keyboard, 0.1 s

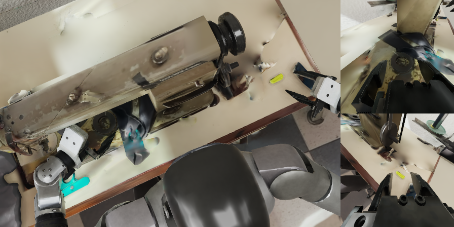R 284 847 240, -73 50 47, 39 -26 88, 40. L -164 894 149, 58 40 71, 78 -1 -63, 69. Camera 912, 0 98 20, 100 0 0

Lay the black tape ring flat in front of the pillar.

L> d2 f2 w3
